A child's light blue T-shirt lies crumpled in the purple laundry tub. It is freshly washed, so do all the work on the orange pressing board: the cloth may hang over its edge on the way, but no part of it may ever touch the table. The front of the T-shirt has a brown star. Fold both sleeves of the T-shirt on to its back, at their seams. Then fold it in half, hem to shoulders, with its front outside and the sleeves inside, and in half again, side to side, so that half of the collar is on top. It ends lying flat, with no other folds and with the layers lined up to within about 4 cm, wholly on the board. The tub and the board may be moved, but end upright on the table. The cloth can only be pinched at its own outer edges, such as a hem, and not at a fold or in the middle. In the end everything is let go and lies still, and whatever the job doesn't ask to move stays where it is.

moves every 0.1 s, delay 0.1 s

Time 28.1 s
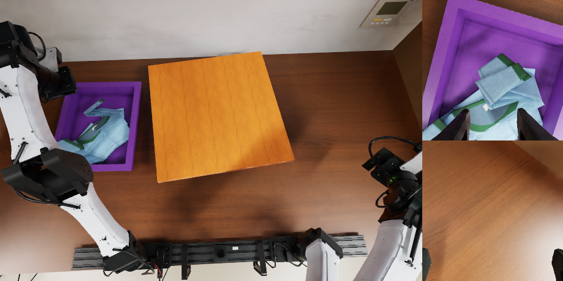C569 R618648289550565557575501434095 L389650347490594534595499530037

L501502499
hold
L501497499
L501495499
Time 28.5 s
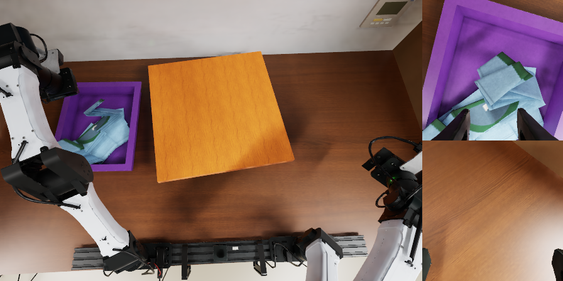C569 R618648289550565557575501434095 L390652347491594533595499530037

L500495499
L500495499
L500494499
L500494499
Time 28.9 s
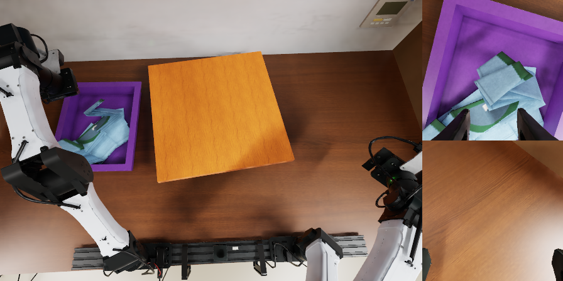C569 R618648289550565557575501434095 L390652347491594533595499530037

L500495500
L500497500
hold
hold
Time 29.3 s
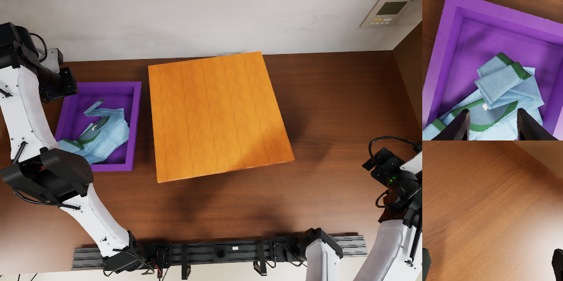C569 R618648289550565557575501434095 L390651347490594534595499530037

hold
L503504491497508500500
L506508483494516500500
L511515470491528499500
L515519463490536498500
L515522458491541496500
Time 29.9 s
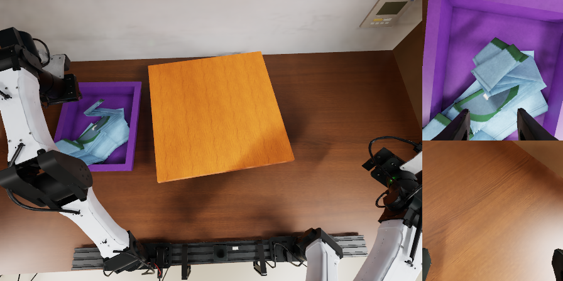C569 R618648289550565557575501434095 L394654340497596527600501509037

L514522457493543495500
L515524457495544494500
L517525458497544492500
L518528460499541491500
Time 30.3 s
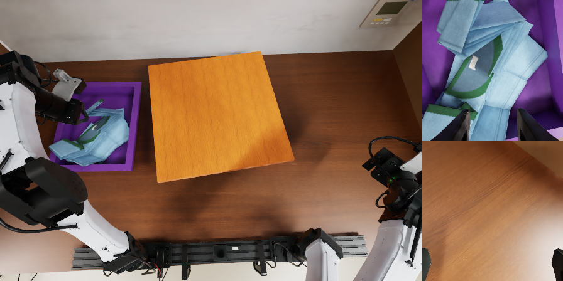C569 R618648289550565557575501434095 L398661325511598517595495469037

L517531462501539491500
L516538468502530492500
L514544473503522494500
L512540480502513495500
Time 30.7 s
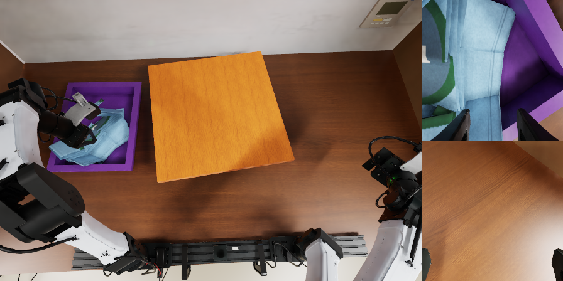C569 R618648289550565557575501434095 L403673315520597511579490440037

L510532484500507495500
L506518490501503495500
L503509494501501496500
L501503497501500496500
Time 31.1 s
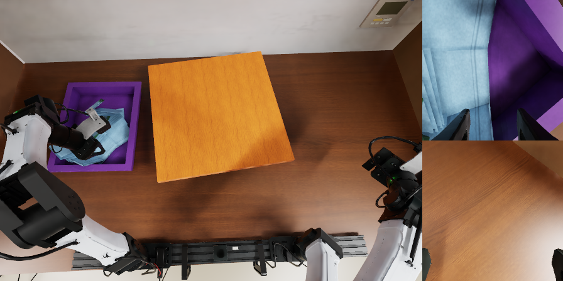C569 R618648289550565557575501434095 L405680311522597509575489435037

L501502498501499496500
L501503498501499496500
L501503497501499496500
L501503497500499497500
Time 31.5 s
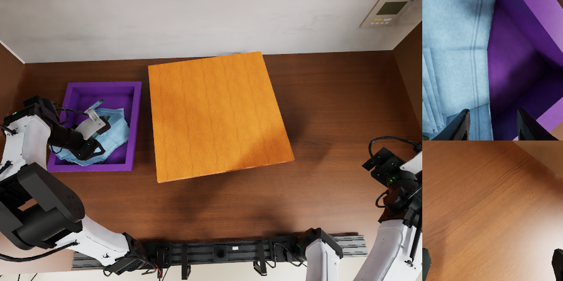C569 R618648289550565557575501434095 L405680311524597510575488435037

L502502499
L501501500
hold
L500502499
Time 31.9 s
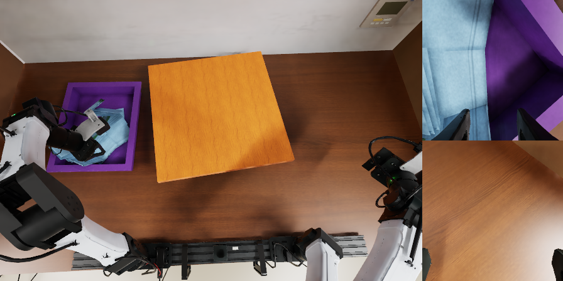C569 R618648289550565557575501434095 L405680311525596511575488435037

L500502499
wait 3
L501514502
L503527504500498500500
L507537504
L510541504496498498500
